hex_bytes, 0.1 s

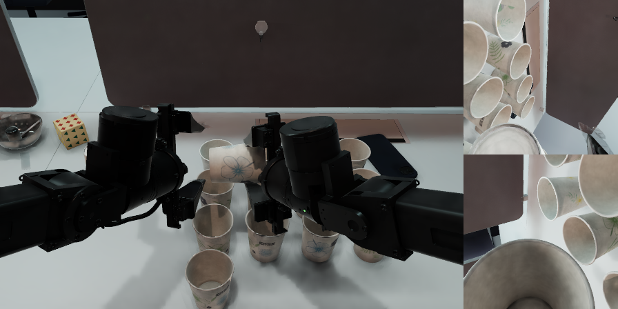R 27 397 442, -42 42 80, 6 90 -44, 67. L -50 386 447, 43 41 80, -1 -89 46, 81. Camera 583, 0 65 76, 100 0 0

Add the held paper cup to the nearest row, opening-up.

7C886C7367F780A5E859A8F57FF7C27F77FA91611B
